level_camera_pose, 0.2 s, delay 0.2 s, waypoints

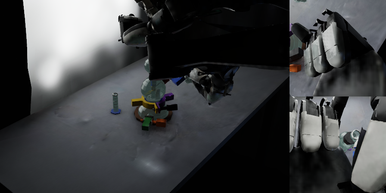R -24 357 1107, 10 0 99, 61 -79 -6, 31, tips 43 102 69, 46 45 74, 27 74 5, 40 74 -9, 51 73 -27. L 157 577 1104, -85 31 43, 46 84 29, 29, tips 35 -100 69, 35 -46 71, 12 -75 5, 24 -76 -10, 38 -77 -26. Camera 737, 0 51 86, 100 0 0
R494589527510500599561421494031t500500500i500500500m500500500r500500500l500500500 L539644526415531543546584529029t500500500i500500500m500500500r500500500l500500500

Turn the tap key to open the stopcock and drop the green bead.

R493589532517505598570429492042t500501500 L537642514411530535540587527047t499496501i500504501
